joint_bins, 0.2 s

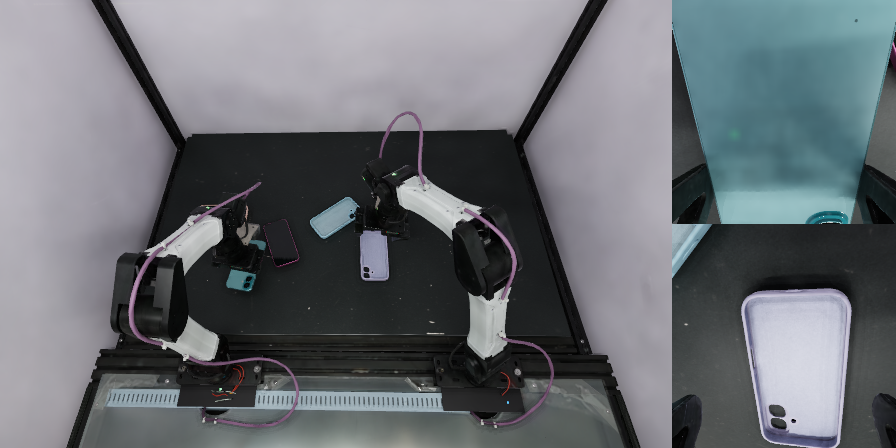R joints 31 114 89 -59 -8 35, 333 -79 75, 3 17 -98, -6 -98 -17, 93. L joints -6 89 53 -53 2 6, 251 275 46, 1 -3 -100, -20 -98 3, 71. Camera -156 -1 940, 52 3 -86, 1 -100 -3

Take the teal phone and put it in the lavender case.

118 116 111 151 106 125 255 127 118 122 145 148 119 82
